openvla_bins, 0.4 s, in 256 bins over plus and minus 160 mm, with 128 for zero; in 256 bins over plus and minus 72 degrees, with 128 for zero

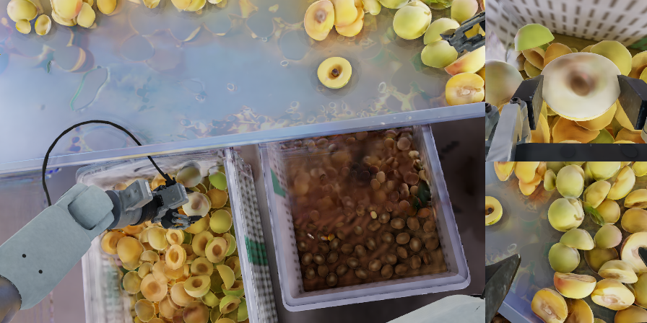R 329 -218 707, -10 -23 97, 76 -65 -8, 101. L -103 100 1117, 62 3 78, 35 88 -32, 58. Camera 1249, -29 -22 -93

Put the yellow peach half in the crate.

128 128 128 128 128 128 255 128 130 136 128 128 128 139
